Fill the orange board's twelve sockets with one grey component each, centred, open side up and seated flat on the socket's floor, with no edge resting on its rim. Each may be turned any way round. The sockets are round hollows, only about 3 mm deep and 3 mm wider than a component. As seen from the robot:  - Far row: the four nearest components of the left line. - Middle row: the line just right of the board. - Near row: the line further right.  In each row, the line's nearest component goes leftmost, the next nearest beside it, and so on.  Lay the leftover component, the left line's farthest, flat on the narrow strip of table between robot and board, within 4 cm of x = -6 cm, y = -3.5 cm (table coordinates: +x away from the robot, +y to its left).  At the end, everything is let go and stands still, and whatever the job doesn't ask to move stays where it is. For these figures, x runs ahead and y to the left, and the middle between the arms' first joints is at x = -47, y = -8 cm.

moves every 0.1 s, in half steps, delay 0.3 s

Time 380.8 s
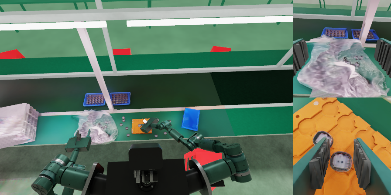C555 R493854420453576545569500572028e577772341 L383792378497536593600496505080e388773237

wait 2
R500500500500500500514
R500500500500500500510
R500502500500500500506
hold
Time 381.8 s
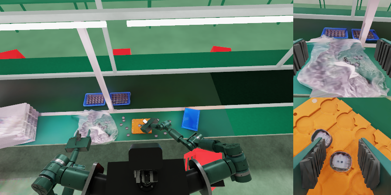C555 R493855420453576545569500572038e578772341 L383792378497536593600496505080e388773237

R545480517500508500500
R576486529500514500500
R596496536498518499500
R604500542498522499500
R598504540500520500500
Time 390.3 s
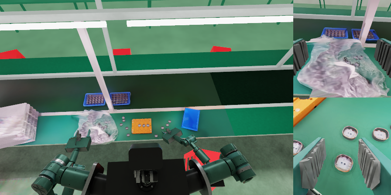C555 R543853401460568561584500555038e620790303 L383792378497536593600496505080e388773237

hold
R502508501
R504516505
R502516504
R500514503498502499500
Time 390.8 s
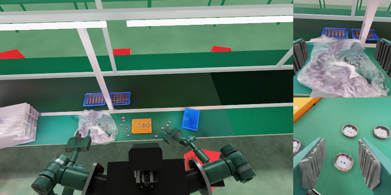C555 R543854401460569561584500555038e619790303 L383792378497536593600496505080e388773237

R500512500
R500510500
R502506501
hold
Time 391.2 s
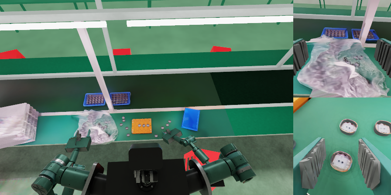C555 R543857402461569561584500554038e619790304 L383792378497536593600496505080e388773237

hold
hold
R500500500500500500462
R500500500500500500462
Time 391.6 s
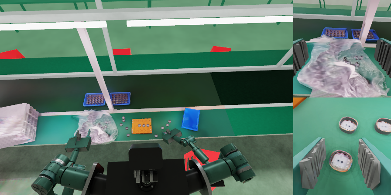C555 R544858402461569561584500554038e618790304 L383792378497536593600496505080e388773237

R500500500500500500472
R500500500500500500473
R500500500500500500473
R491486498
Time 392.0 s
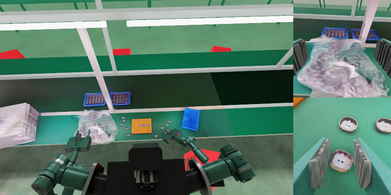C555 R544858402461569561584500554028e617790304 L383792378497536593600496505080e388773237

R482472497
R443472489500494500490
R408478485500488500490
R391484481500482500490
R382488479500480500490
R379492480500478500490
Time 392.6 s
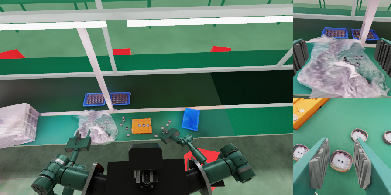C555 R532852400458569560582500557028e611790305 L383792378497536593600496505080e388773237

R378494479502476501490
R378498481502476501490
R378498481500476500490
R382500482500478500490
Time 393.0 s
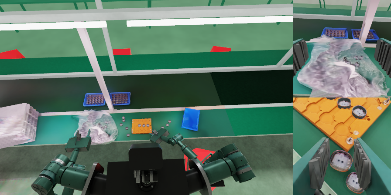C555 R507852395450570551571499570028e598788312 L383792378497536593600496505080e388773237

R384502486500482503490
R405508489500488503490
R424510494500492500490
R454516500
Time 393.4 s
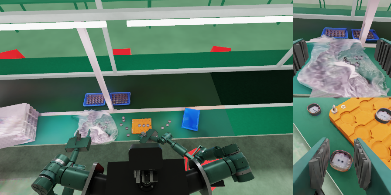C555 R482854391442569542559500581028e584783321 L383792378497536593600496505080e388773237

R475514503
R490510503
hold
hold
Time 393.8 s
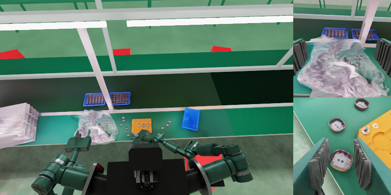C555 R470857390440569540555500583028e573777328 L383792378497536593600496505080e388773237

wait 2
R500502500
R500504500
R500502500500500500514
R500500500500500500512
